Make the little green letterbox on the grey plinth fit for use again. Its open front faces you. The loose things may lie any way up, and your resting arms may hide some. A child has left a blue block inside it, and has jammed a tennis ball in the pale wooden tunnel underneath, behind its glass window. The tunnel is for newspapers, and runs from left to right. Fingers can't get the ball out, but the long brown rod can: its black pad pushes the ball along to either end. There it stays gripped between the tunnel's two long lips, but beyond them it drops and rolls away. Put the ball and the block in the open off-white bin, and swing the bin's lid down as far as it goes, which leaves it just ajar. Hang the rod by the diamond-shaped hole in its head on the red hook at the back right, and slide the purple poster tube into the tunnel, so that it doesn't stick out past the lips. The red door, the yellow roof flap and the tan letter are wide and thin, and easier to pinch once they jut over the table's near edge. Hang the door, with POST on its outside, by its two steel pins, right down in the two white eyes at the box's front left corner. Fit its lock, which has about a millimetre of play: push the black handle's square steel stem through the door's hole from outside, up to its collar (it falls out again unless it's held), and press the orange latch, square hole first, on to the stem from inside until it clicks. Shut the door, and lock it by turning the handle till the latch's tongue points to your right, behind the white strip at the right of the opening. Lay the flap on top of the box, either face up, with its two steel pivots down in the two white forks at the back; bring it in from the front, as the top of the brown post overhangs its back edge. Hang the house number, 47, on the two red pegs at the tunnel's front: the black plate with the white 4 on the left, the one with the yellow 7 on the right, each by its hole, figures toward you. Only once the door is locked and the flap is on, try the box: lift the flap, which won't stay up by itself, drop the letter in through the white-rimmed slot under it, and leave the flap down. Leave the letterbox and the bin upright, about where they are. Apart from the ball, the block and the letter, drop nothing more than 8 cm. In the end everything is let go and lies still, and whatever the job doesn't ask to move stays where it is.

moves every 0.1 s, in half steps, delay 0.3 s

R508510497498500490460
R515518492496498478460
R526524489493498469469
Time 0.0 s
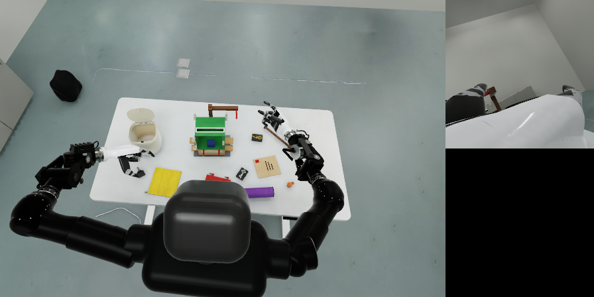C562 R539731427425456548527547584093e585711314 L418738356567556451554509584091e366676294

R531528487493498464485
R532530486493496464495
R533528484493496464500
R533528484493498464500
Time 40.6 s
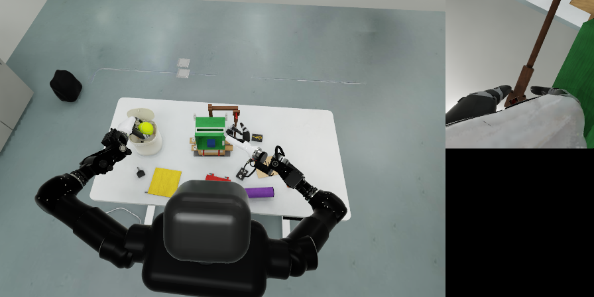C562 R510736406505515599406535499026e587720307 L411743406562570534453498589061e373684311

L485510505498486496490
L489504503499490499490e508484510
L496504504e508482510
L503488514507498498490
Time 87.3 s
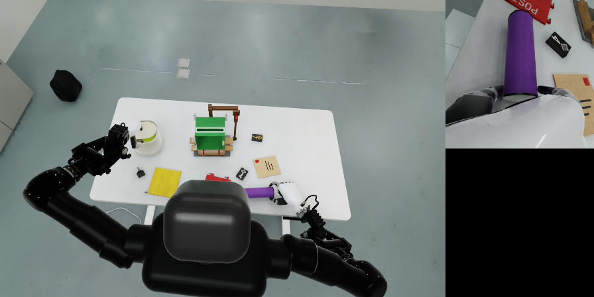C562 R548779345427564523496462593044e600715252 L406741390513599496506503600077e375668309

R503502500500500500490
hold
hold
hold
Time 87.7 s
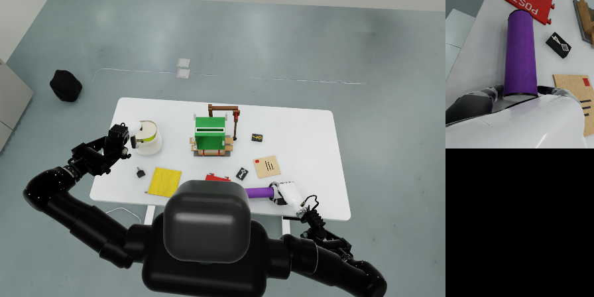C562 R548779345427564523496462592043e600715252 L406741390513599496506503600077e375668309

hold
R500478506
R500452508
R497456536499498504490
R497478560496496507490
R499480569500496508490
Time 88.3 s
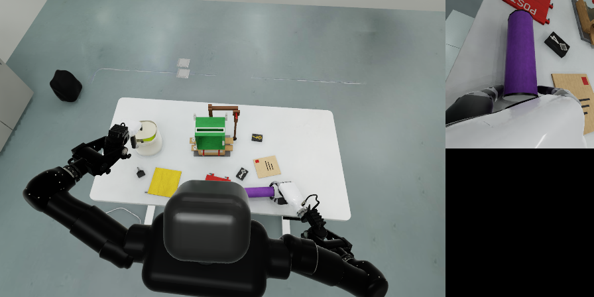C562 R548777346427564523497463593043e601714253 L406741390513599496506503600077e375668309

R496482570500498506490
R495488574497500503490
R495486577499500504490
R495486577497500503490
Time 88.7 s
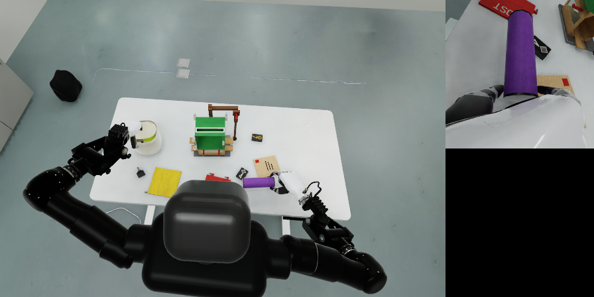C562 R549773356424562520497466594043e601716259 L406741390513599496506503600077e375668309

R492490577497500500490
R492488574497500500490
R492490574497502497490
R492492577497502494490
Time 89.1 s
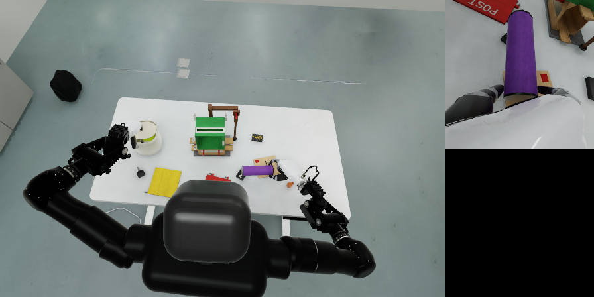C562 R549773371423562518498470595043e599722269 L406741390513599496506503600077e375668309

R490492558498500496490
R490492553497502497490
R488498551496502496490
R488494546
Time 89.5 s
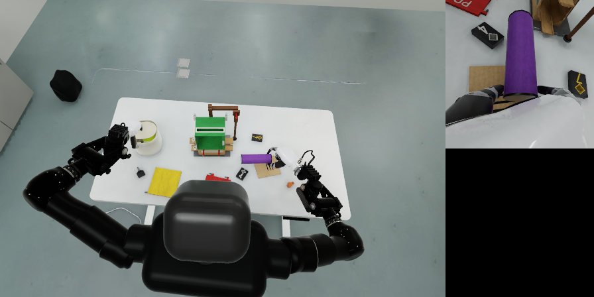C562 R548773385426565516499474597043e596726281 L406741390513599496506503600077e375668309

R487496537500502500490
R487500529
R487500523500502500490
R490500520e494494522
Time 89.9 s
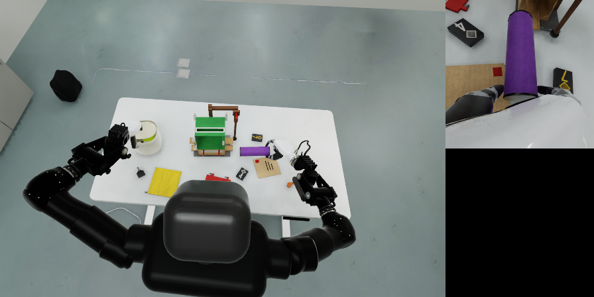C562 R547773394428567516500477597043e593727290 L406741390513599496506503600077e375668309

R491498513500500500490e498492514
R495496512
R492498512500502500490
R489500512
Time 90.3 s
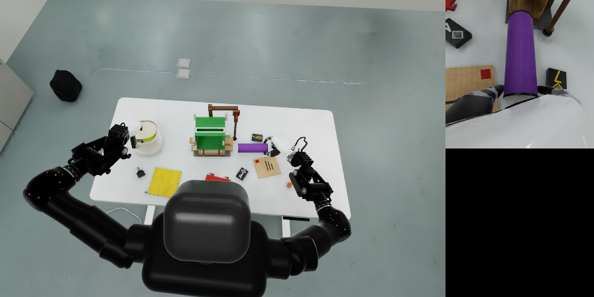C562 R545774398428567516502478598043e590727294 L406741390513599496506503600077e375668309

R488502513
R491500510
R493496505
R496494502
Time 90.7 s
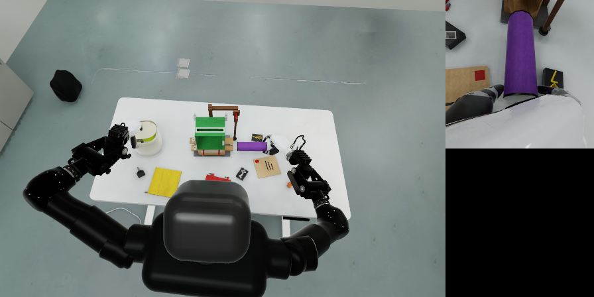C562 R545775401429568517503479598043e589727296 L406741390513599496506503600077e375668309

R496496502
R496496502
R496496502
R497496500
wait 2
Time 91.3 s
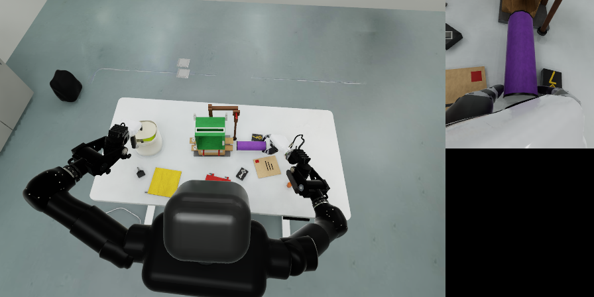C562 R544775402428568517503479598043e588728297 L406741390513599496506503600077e375668309

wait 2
R482498499497500500490
R466498499
R453496498
R453498498
R452498499
R453500501
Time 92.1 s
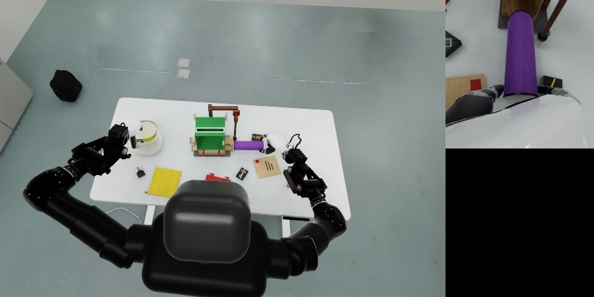C562 R540774402428568516503479598043e587728298 L406741390513599496506503600077e375668309

R453500501
R453502501
R452502502
R452500502
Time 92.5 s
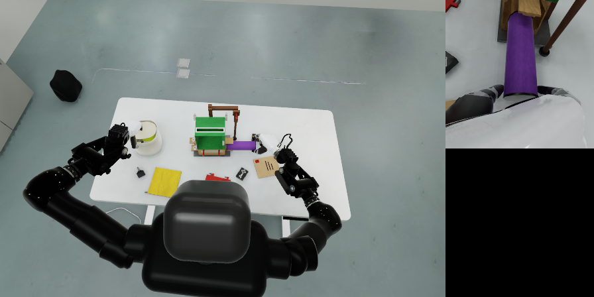C562 R531774401428568516503480598043e584730299 L406741390513599496506503600077e375668309

R452500502
R452500502
R453500501
R455500502
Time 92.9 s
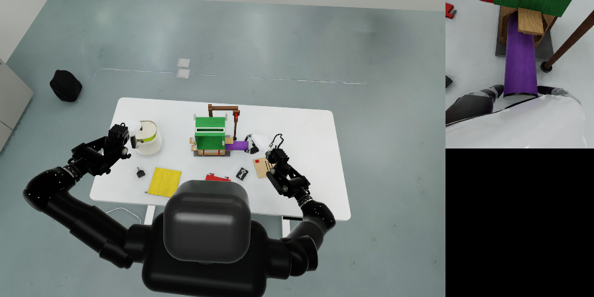C562 R522775402428568516503480598043e580732302 L406741390513599496506503600077e375668309

R453500503
R458502502
R472502501e489496512
R479502502e492494512
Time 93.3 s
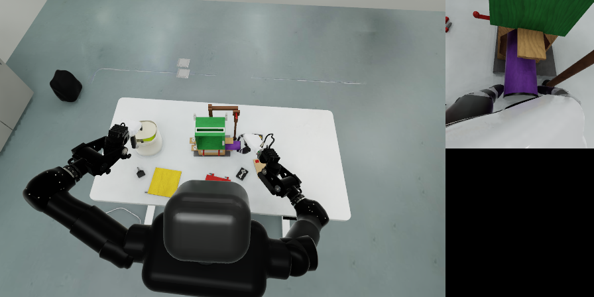C562 R512775402428568516503479598043e575734304 L406741390513599496506503600077e375668309

R483502504
R480502501
R483502501
R490502502
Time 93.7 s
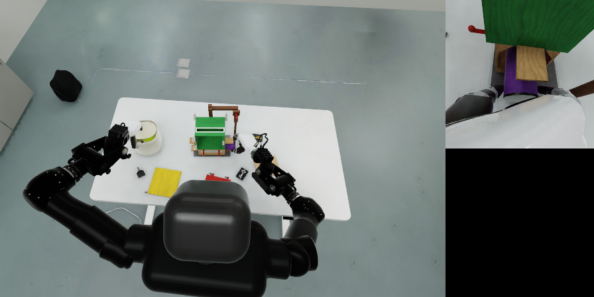C562 R507775403428568516503479598043e572734307 L406741390513599496506503600077e375668309

R492502500
R489502500
R486500501
R489500500
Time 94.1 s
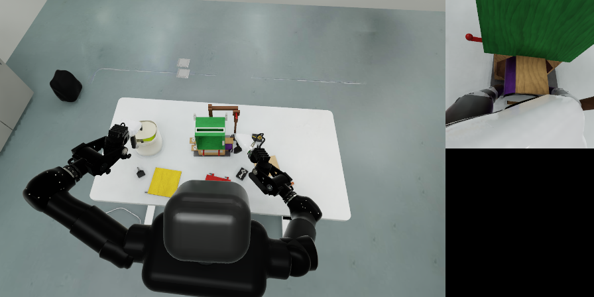C562 R504775403428568516502479598043e570735308 L406741390513599496506503600077e375668309

R494502500500500500519
R499502501500500500519
R500502500500500500509
hold
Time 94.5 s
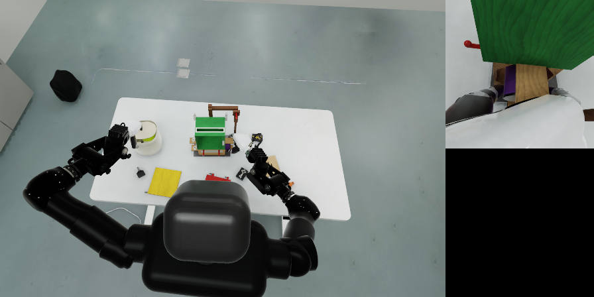C562 R501775403428568516502479598043e569735308 L406741390513599496506503600077e375668309

hold
hold
hold
hold
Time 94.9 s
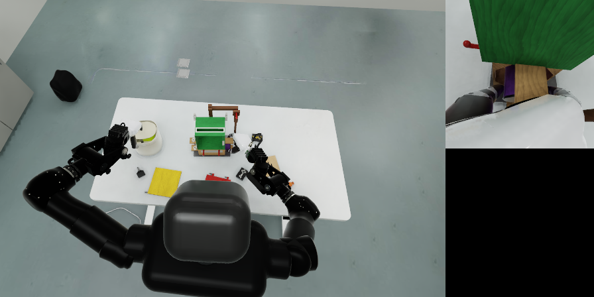C562 R501775403428567516503479598051e569735308 L406741390513599496506503600077e375668309

hold
hold
hold
hold
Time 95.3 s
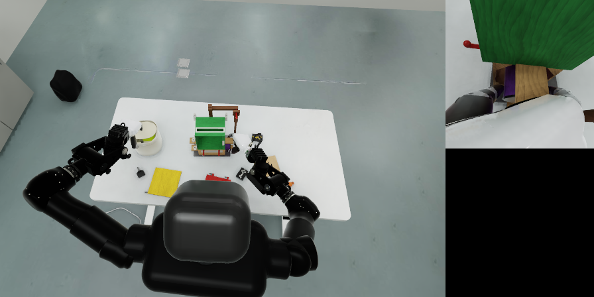C562 R501775403428567516502479598051e569735308 L406741390513599496506503600077e375668309

R524490498
R548478495
R565468491500498497500
R563464487501496496500
R554474479501486487500
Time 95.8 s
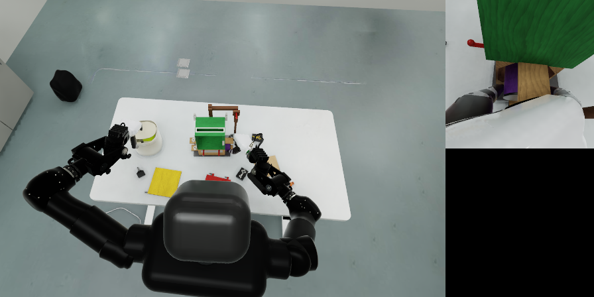C562 R503774402428567515502480598051e571734307 L406741390513599496506503600077e375668309

R544488470500476479500
R534494469503472476500
R527498470503470476500
R521502468500468479500
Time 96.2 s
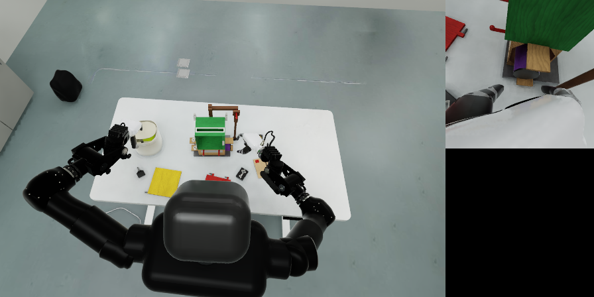C562 R514769398431572509492480598051e581729304 L406741390513599496506503600077e375668309

R519502471500468479500
R519504471499468480500
R516504471499468483500
R516506474499468483500
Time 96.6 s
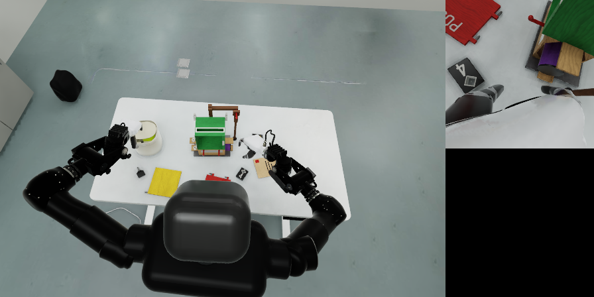C562 R517770390443582495466483593051e587722305 L406741390513599496506503600077e375668309

R514506475499466483500
R512504478501468484500
R511504483499472486500
R507502493500484492500
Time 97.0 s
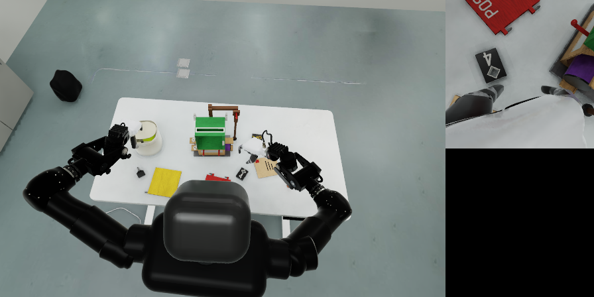C562 R519772383457588481442490581051e589716307 L406741390513599496506503600077e375668309

R505500494501486496500
R502504486500482494500
R504502493500488494500
R501500496501488496500e499478510
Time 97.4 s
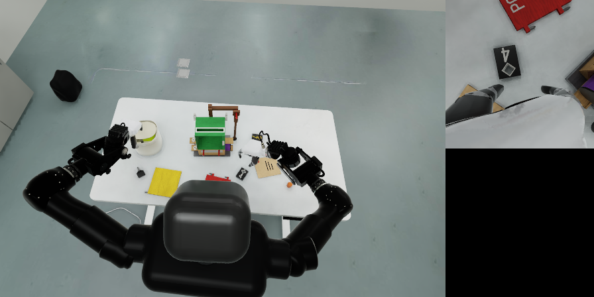C562 R520773379469591474428496569051e589711310 L406741390513599496506503600077e375668309

R502502491501486496500e499476513
R506500497501492496500
R504502498501494496500
R503506494501492496500
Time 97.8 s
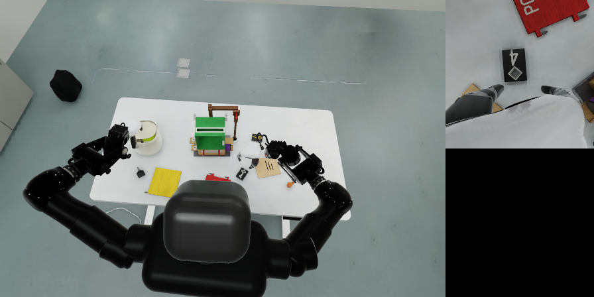C562 R520775376475592470421498561051e588709312 L406741390513599496506503600077e375668309

R500506494501494499500
hold
Re499490504
Re499490504
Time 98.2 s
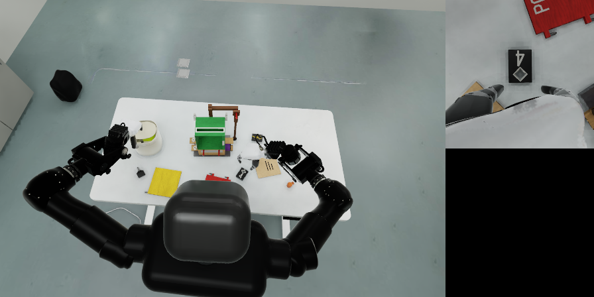C562 R521776375479593470418500557051e588707313 L406741390513599496506503600077e375668309

R504496504
R504496504
R502498504
R500498503
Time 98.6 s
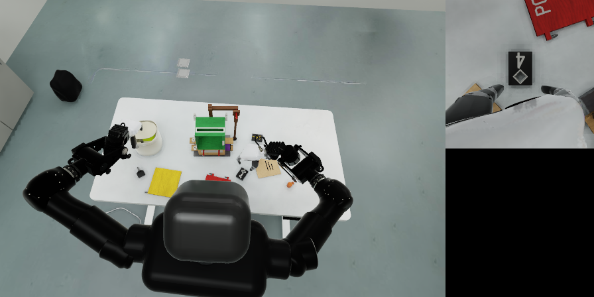C562 R521776374480593469417500556051e588706313 L406741390513599496506503600077e375668309

hold
hold
R498512496500498500500
R497522492499496499500
R495520490
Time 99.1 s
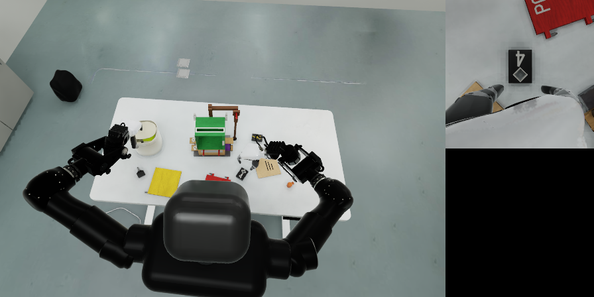C562 R521776374480593470417500556051e588706313 L406741390513599496506503600077e375668309

R494516492
R495518493
R495518493
R497514494e499492504
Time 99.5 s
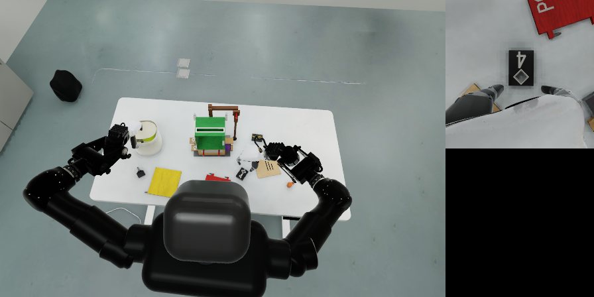C562 R521779374480593469417501555051e587707313 L406741390513599496506503600077e375668309

R497512494e499490504
R500512497
R497512497
R497510497500500500466
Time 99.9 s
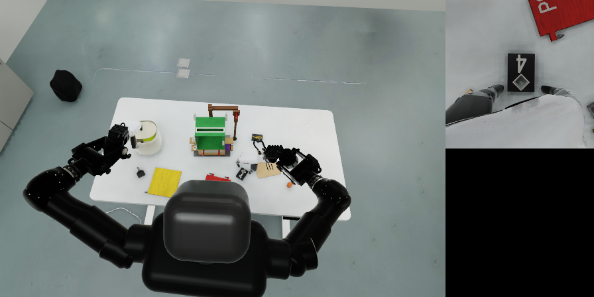C562 R520782372480593469416501555051e587707314 L406741390513599496506503600077e375668309

R497504497500498500466
R500502497500498500487
R500502497500500500488
R500502497500500500488
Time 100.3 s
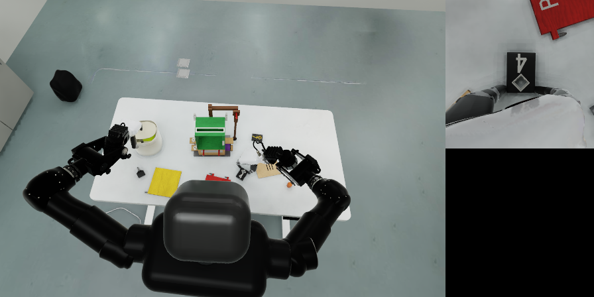C562 R520783372480593469416501555036e587708314 L406741390513599496506503600077e375668309

R500502497500500500488
hold
hold
hold
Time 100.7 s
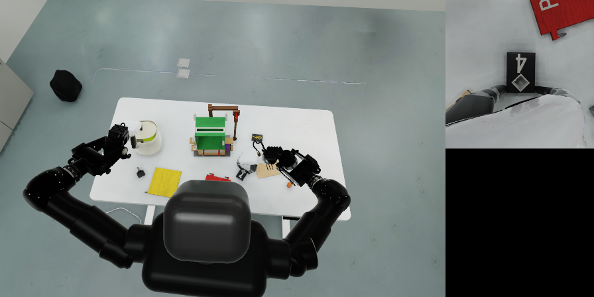C562 R520783372480593469416500555036e587707314 L406741390513599496506503600077e375668309

hold
R500476500499502501490
R499452499496502502490
R492454503491510510490
R489472500482520516490
R491486498478524518490
R490486499478524518490
R490486499477522519490
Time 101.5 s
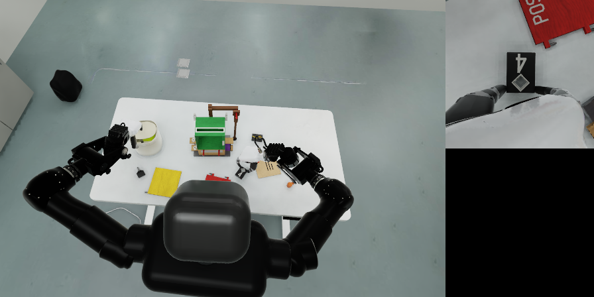C562 R518777371474590464420500559036e588706313 L406741390513599496506503600077e375668309

R489486498477522519490e501502499
R486486498475522518490e501502499
R490488499477522517490
R487486499477524517490
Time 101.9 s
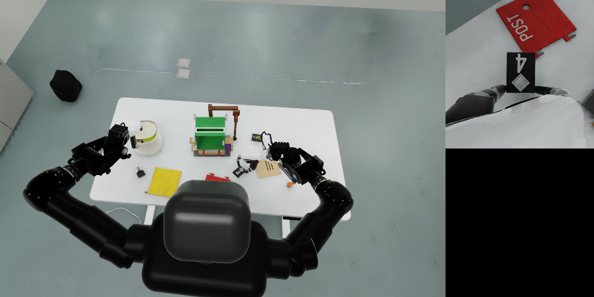C562 R516774370455577455431502572036e589708312 L406741390513599496506503600077e375668309

R487488496475522518490
R487486496475522518490
R490488499474522517490
R486486498475520518490
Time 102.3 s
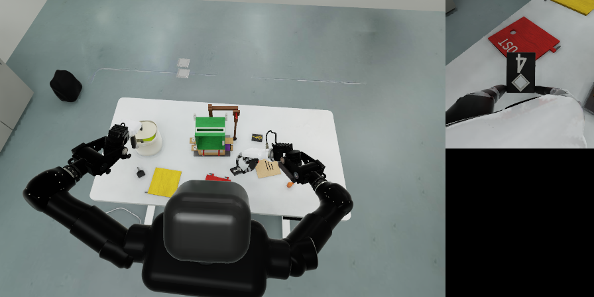C562 R514772369438562451443508582036e589710311 L406741390513599496506503600077e375668309

R487488499474522517490
R486488498474522517490
R484486496474520517490
R486488495474520517490
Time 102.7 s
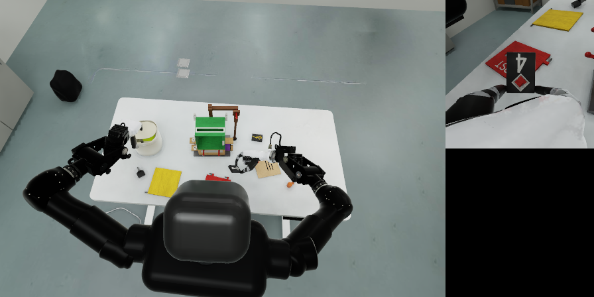C562 R512769369423543453456518588036e589713309 L406741390513599496506503600077e375668309

R484488496472520515490
R486488498472520515490
R487486499472520515490
R487488499472518515490
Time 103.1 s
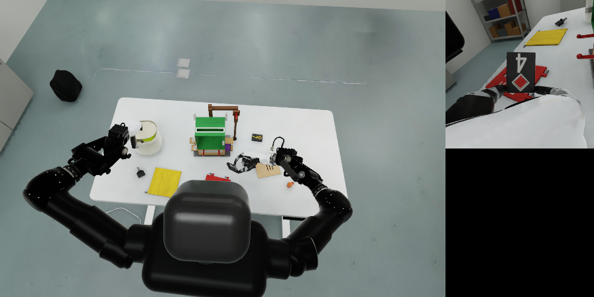C562 R509767368412524459467532589036e590715306 L406741390513599496506503600077e375668309

R487488499472518515490
R487488499471520514490
R487488496471518514490
R489488498471518514490
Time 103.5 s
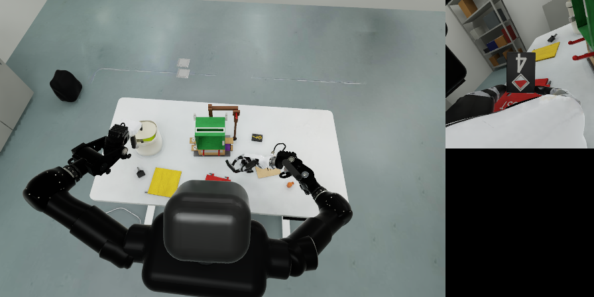C562 R507765367405506469475548584036e590717305 L406741390513599496506503600077e375668309

R487488502471518514490
R489490500471516514490
R487490499469516513490
R486490501469516513490
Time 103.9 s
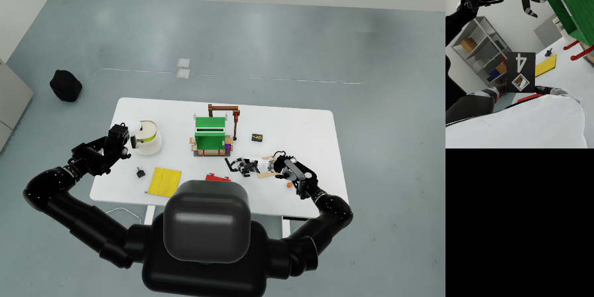C562 R504763367402490483481564574036e591719303 L406741390513599496506503600077e375668309

R486488501471516514490e503490503
R486490501470516515490e503488506
R489490500471516514490
R487492502469516513490
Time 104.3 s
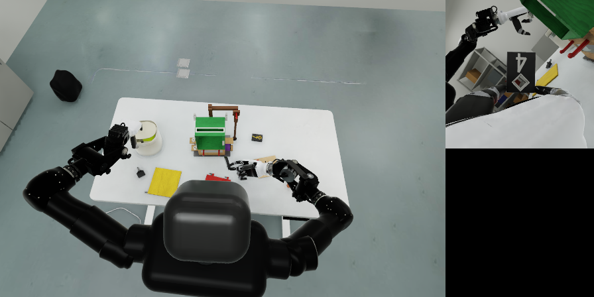C562 R501762366403478500482578560036e591719302 L406741390513599496506503600077e375668309

R487494499468514514490
R492494500483508509490
R494496500e502490507
R497494503e500488508
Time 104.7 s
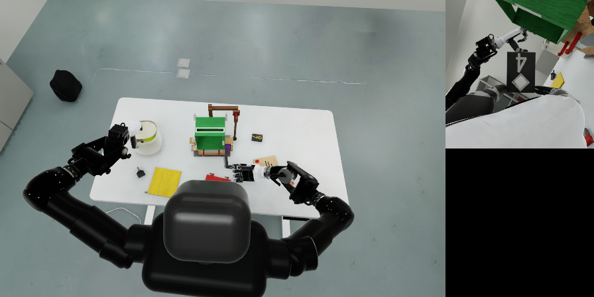C562 R499760366406470518480588543036e591718302 L406741390513599496506503600077e375668309

R500494503
R500494503
R499496504
hold
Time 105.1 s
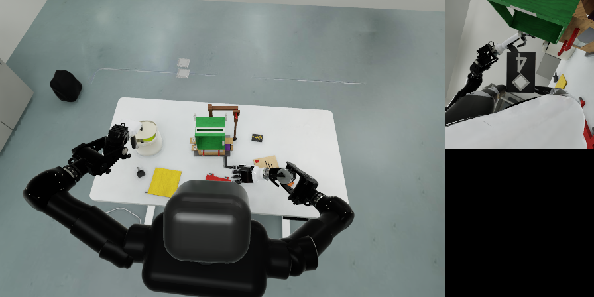C562 R498760366408468521478590539036e591718303 L406741390513599496506503600077e375668309

hold
R494496500486506506490
R489496500474514514490
R484498496470514515490
R484498496468514514490e499496504
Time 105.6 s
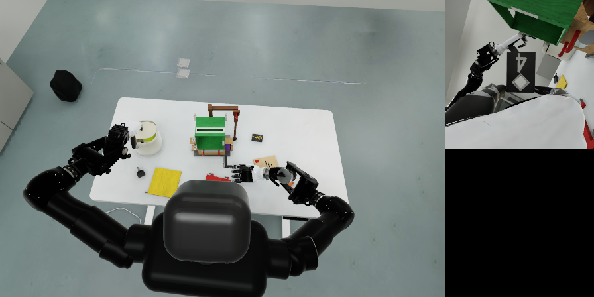C562 R498760367408468523478590538036e591718303 L406741390513599496506503600077e375668309

R483498498470514515490e499494507
R486498501471514514490
R486500501470514515490
R484500499468514517490
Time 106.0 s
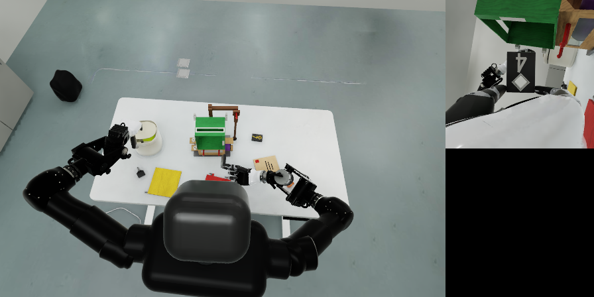C562 R495759367416465541470594520036e591719302 L406741390513599496506503600077e375668309

R484500499470514518490
R483498501471514517490
R483502501471514517490e493508502
R483502501471514520490e493508502
